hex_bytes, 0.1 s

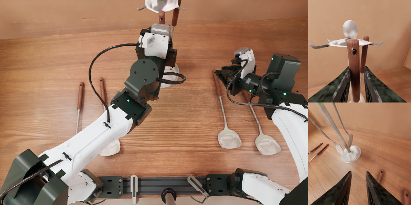R 205 602 317, -59 50 64, 79 21 57, 29. L 9 434 359, 23 -8 97, 97 0 -23, 26. Camera 786, -4 94 33, 100 4 0

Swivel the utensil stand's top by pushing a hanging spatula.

79384B83B79A75284DACB8018057F48207FD807B95
